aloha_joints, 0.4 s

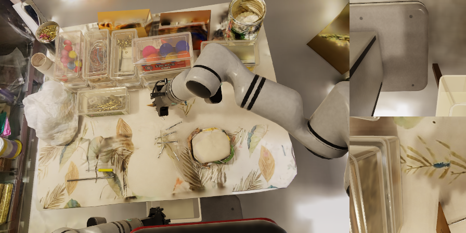R joints 67 113 -121 -60 58 61 139, 395 86 71, 19 43 -88, -97 -3 -23, 1. L joints 33 -110 127 121 146 77 -286, 54 97 -18, -3 -44 -90, 100 -2 -2, 2. Camera 156 -19 715, 28 8 -96, -9 -99 -11
[0.576, -1.919, 2.219, 2.103, 2.550, 1.350, -5.000, 0.03, 1.167, 1.972, -2.106, -1.050, 1.018, 1.065, 2.426, 0.02]

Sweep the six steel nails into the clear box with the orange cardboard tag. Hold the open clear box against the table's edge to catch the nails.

[0.576, -1.919, 2.219, 2.103, 2.550, 1.350, -5.000, 0.00, 1.176, 1.958, -2.167, -1.036, 1.058, 1.018, 2.440, 0.00]
